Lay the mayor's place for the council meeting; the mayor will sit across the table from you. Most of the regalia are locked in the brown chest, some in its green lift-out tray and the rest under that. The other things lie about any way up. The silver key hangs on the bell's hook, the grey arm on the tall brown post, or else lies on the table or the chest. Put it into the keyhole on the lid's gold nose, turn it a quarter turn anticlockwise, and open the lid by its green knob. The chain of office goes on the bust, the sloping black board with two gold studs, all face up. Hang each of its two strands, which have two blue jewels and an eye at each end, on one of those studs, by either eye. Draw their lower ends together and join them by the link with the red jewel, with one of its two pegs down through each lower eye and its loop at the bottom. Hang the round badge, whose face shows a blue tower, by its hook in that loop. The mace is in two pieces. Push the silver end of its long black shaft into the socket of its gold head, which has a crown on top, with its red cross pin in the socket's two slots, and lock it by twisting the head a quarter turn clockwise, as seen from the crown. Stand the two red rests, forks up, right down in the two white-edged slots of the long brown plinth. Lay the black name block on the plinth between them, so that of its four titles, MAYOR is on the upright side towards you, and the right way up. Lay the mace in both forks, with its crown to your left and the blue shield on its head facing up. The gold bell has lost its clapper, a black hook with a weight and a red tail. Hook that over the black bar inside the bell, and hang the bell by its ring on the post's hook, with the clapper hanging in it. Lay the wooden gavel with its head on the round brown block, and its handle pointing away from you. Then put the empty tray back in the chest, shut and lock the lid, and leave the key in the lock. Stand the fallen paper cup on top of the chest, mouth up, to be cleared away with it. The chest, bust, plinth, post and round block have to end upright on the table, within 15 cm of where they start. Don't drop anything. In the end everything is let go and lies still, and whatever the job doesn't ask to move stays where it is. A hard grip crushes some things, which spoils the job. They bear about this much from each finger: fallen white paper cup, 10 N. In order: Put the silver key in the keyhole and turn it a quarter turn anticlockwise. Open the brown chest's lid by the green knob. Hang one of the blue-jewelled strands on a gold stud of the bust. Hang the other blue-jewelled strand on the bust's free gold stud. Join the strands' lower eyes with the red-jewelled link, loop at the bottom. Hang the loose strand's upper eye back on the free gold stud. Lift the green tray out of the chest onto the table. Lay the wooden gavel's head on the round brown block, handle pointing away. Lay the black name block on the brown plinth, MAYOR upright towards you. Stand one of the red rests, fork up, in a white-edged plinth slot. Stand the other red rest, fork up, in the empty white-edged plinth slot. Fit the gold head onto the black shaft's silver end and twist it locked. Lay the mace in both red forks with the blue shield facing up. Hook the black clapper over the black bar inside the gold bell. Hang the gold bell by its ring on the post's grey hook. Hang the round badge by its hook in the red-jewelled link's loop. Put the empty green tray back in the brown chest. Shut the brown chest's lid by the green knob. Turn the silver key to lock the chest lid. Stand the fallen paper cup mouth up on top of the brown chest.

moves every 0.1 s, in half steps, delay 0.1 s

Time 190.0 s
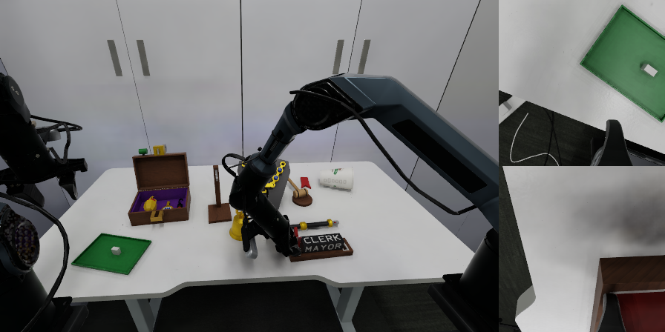C529 R530620359557582510486498599047 L402574346488597523590501544049

R503508490
R503508490
R503508490
R495496490
R487486487
R468462494500502504500
R450438499502502508500
R441418547515508521500
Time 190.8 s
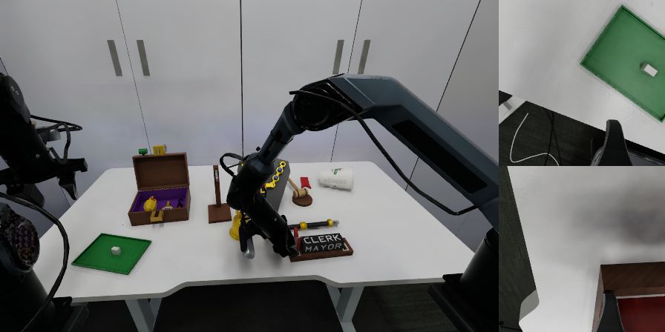C529 R529620358556582510486498599047 L402574346488597523590501544049

R436404594528514532500
R444400627538520540500
R455398644542524543500
R473396651544526543500
R483394651544528543500
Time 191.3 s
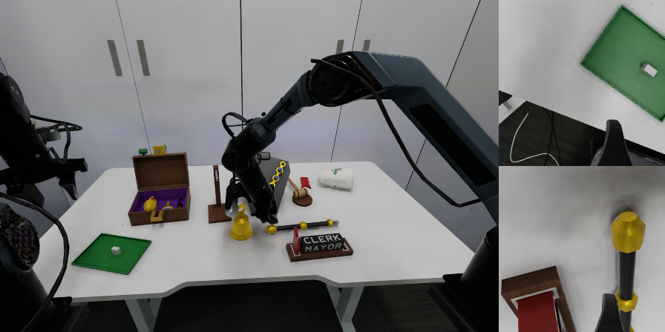C529 R516605377537590522500477597047 L402574346488597523590501544049

R501396652544532543500
R515396651544534541500
R535400648544536541500
R549402647542540539500
R567414644542544539500
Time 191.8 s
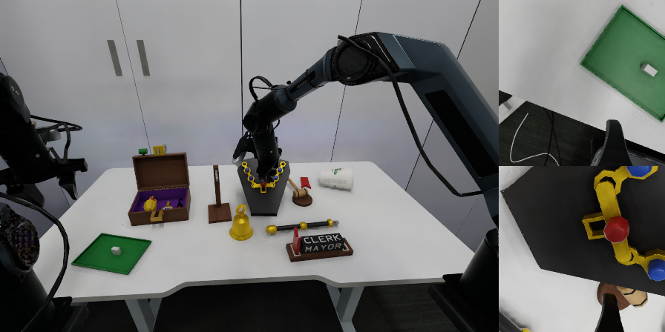C529 R518592404521590538528457586047 L402574346488597523590501544049

R582422641540548538500
R600442630538552540500
R613456623536554542500
R620490603531558544500
R625520590525560546500
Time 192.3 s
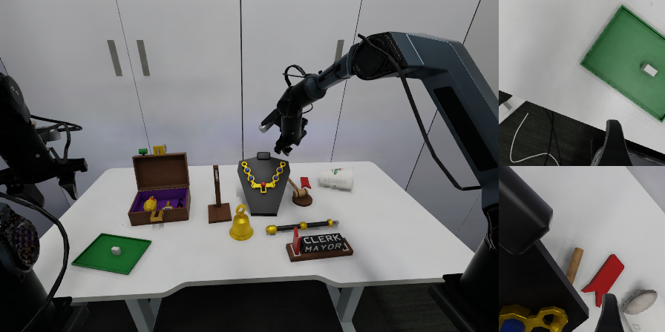C529 R538584433515582555570452552047 L402574346488597523590501544049

R611562561519564549500
R598590538513566555500
R554612503505562558500
R519626477498558560500
R490614473495544548500
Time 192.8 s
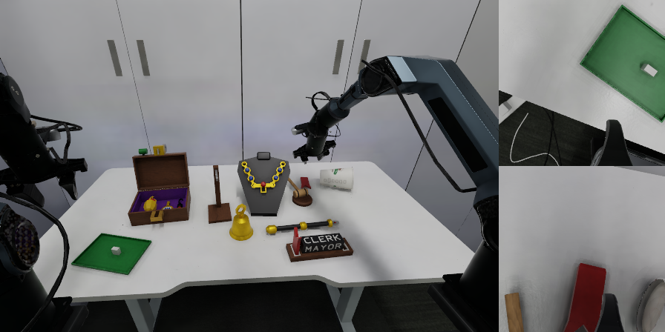C529 R557600443512581557596476513047 L402574346488597523590501544049

R471596482496530536500
R476548497499514518500
R483506509504506508500
R491478515506500502500
R495470516506500500500
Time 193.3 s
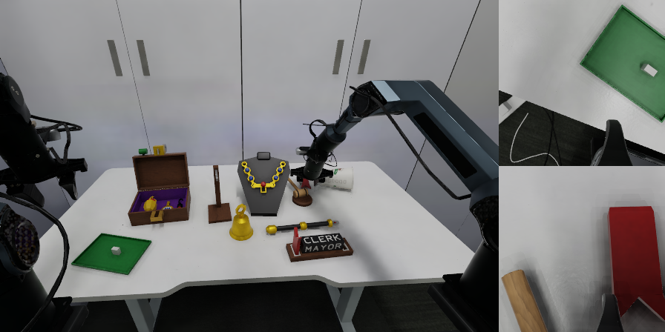C529 R555622437505586551600499491047 L402574346488597523590501544049

R497474514
R497474514
R497476512
R500478508
R502484506
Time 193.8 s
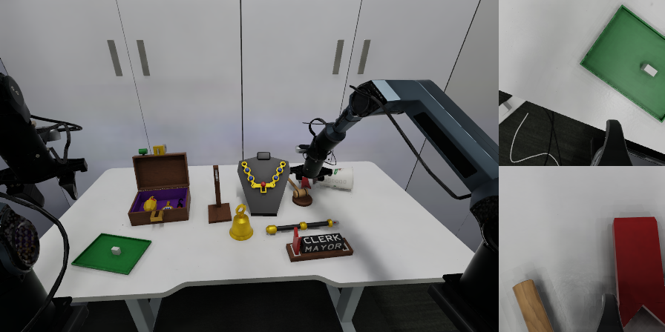C529 R554620438505585552600500491047 L402574346488597523590501544049

R502492502
hold
hold
hold
hold
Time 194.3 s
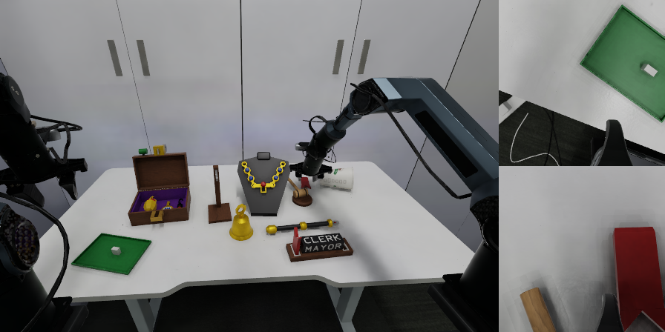C529 R554618439505585553600500491047 L402574346488597523590501544049

R502518504
R503534510
R505546516
R507556514
R508544504
R510530499
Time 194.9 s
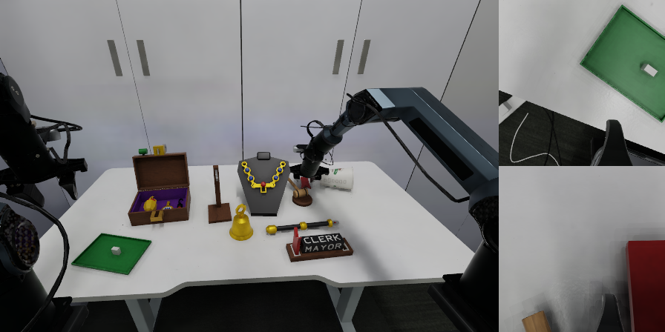C529 R553622442504584555600500492047 L402574346488597523590501544049

R510520495
R510516495
R510516495
R510516495
R508514494
R504510496
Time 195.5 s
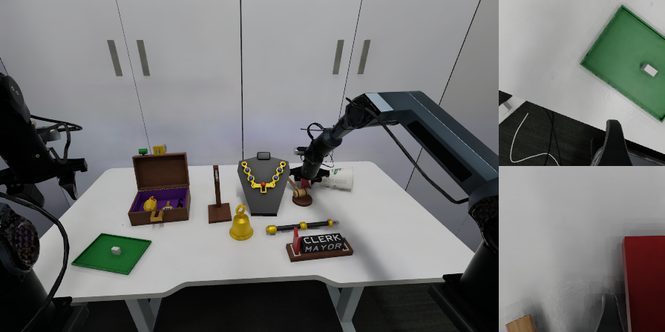C529 R554625442505585553600500491047 L402574346488597523590501544049

R500504498
hold
hold
hold
R498500500500500500460
R498500500500500500460
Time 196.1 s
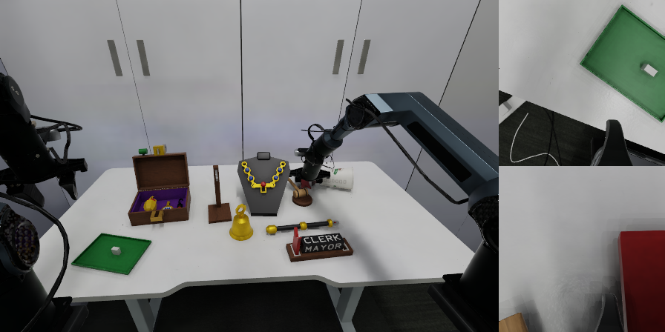C529 R555625442505585553600499491047 L402574346488597523590501544049

R498500500500500500468
R498500500500500500471
R498500500500500500471
R498500500500500500471
R498482500
R498466500
R498450500
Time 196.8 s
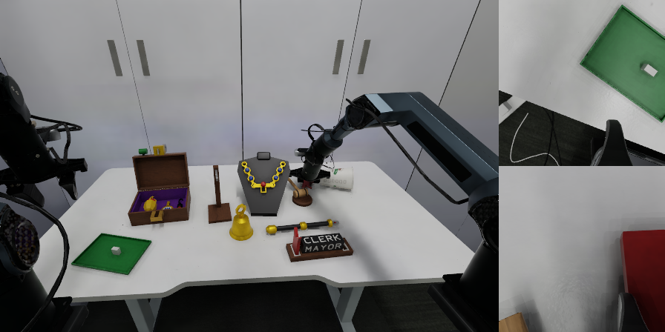C529 R555625442505585553600500491029 L402574346488597523590501544049

R498438500
R500452502
R500470500
R502486498
R502490496
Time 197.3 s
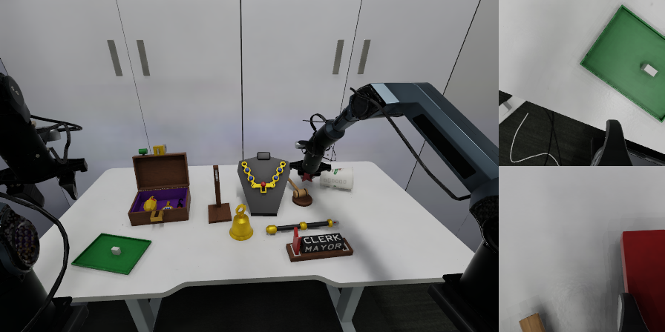C529 R555618442505585553600500490029 L402574346488597523590501544049

R502490498
R502490498
R500490500
R500492500
R500496500
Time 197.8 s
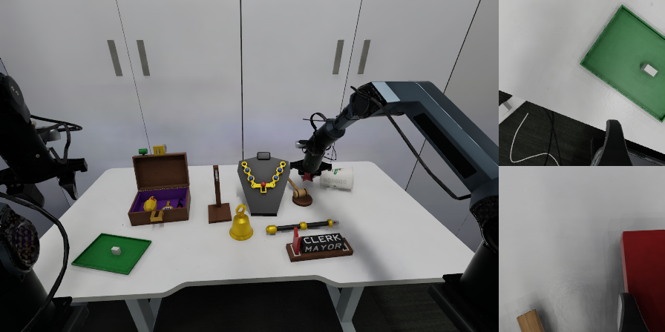C529 R555617442505585552600500490029 L402574346488597523590501544049

hold
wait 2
R506482508502506506490
R511464517503512510490
R530420530505526520490
R554384541506538528490
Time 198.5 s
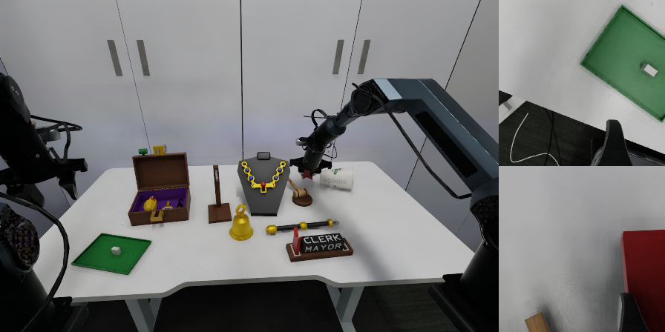C529 R555615442505585553599502489029 L402574346488597523590501544049

R582370531498546534490
R599372514492550538490
R608416464470542538490
R609458424454536539490
R587506387443524541490
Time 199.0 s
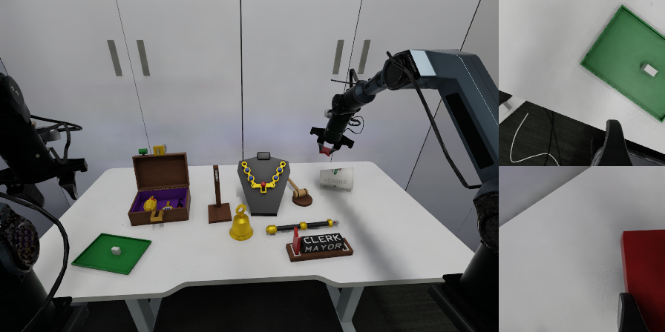C529 R572591443500590544587522456029 L402574346488597523590501544049

R566536366439516540490
R537554352439510542490
R517558347439508544490
R499552346443512549490
R487546347447514551490
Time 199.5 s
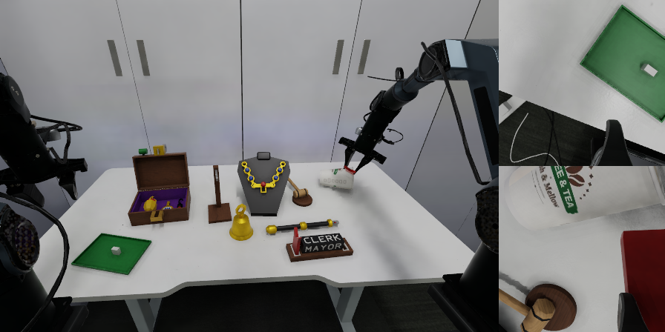C529 R584598415476597505574522436029 L402574346488597523590501544049

R469540344449522553490
R459534345449526555490
R443522348448538557490
R433512354448546559490
R420504359444560557490
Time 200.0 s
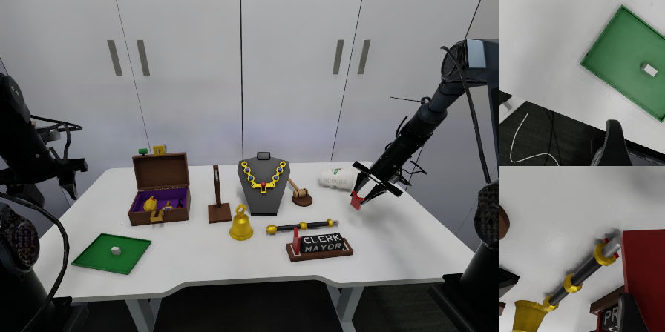C529 R577603384441578481552519417029 L402574346488597523590501544049

R414496365443570553490
R434516406458554538490
R457540447473534520490
R483540483488516507490
R494526492494508502490
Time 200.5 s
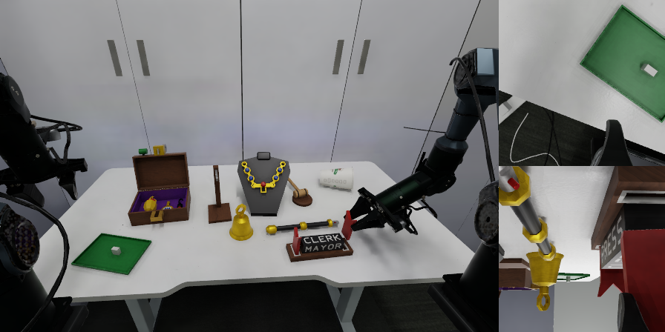C529 R564605363417554487517502401029 L402574346488597523590501544049

R498514494496504502490
R498510494496504502490
R498510492496504502490
R498510492494504502490
R498506492
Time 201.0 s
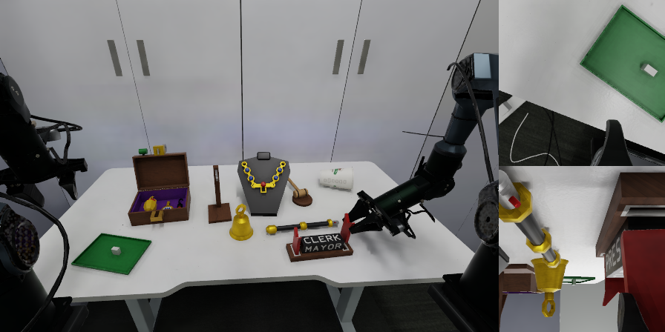C529 R563607364417554489515502401029 L402574346488597523590501544049

R498504494
hold
hold
hold
hold
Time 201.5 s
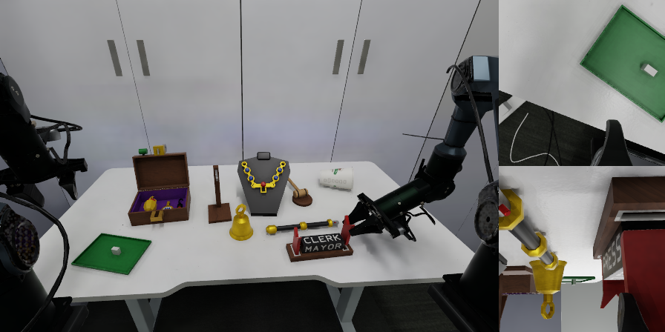C529 R563608363416553489514500401029 L402574346488597523590501544049

R500506498
R500514496498498498490
R500512496
R500508500
R502510504
R502514504
R502518504
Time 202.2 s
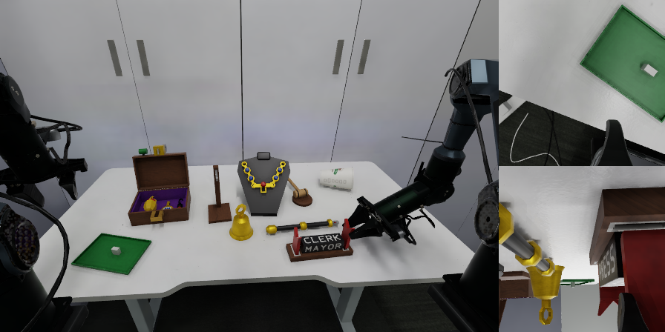C529 R563610361416553488513498401029 L402574346488597523590501544049

R502520506
R502518506
R502518506
R504516504
R504516504502498494490
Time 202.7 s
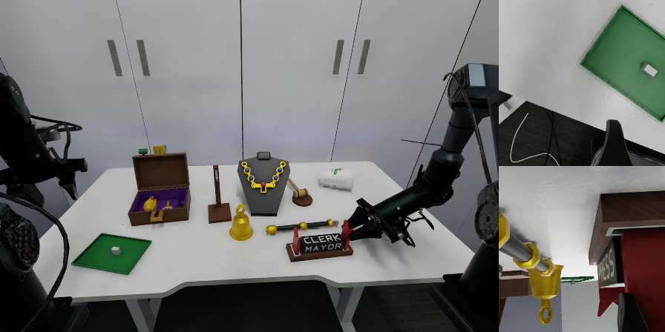C529 R563611361415552487513497401029 L402574346488597523590501544049

R504518504502498494490
R504518504502498494490
R504516504502498494490
R504516504502498494490
R504512504502498494490
R504506506502498494490
R506486506502500494490
R508468506502500494490
R508452508504500494490
R502438506
R498474500
R494510496
R492516494502494504490
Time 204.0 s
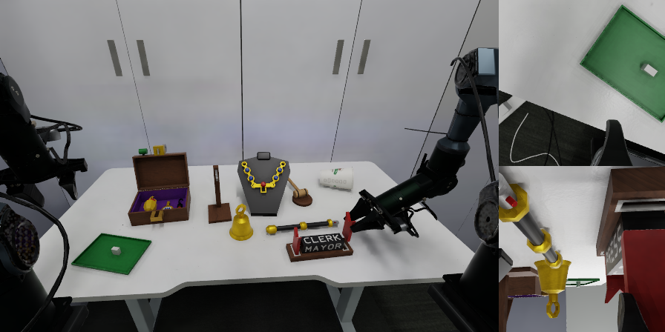C529 R564606363417555490511499401029 L402574346488597523590501544049

R494508498502496504490
R498498504
R498494506
R498494506
R498494506
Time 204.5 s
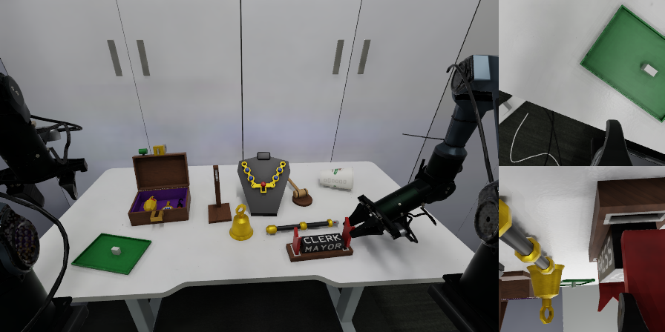C529 R563608361417554488513497401029 L402574346488597523590501544049

R498494506
R498494502
R498494502
R498494500
hold
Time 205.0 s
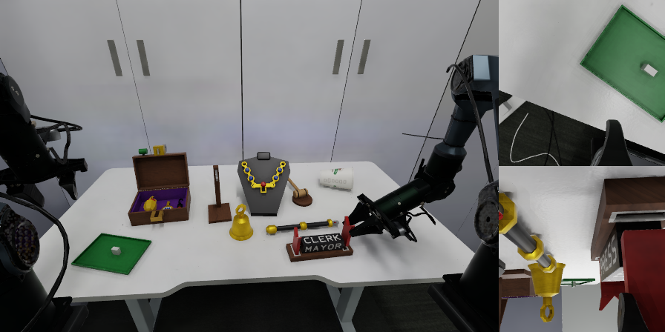C529 R563608362417554488513498401029 L402574346488597523590501544049

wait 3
R500506502
R500514502
R500514502
R498512500
R498508498
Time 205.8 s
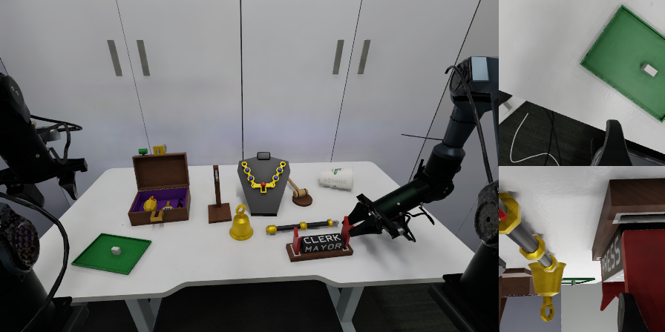C529 R563608362416553488514499401029 L402574346488597523590501544049

R500508498
R500508498
R500508498
R502506500
R502504500
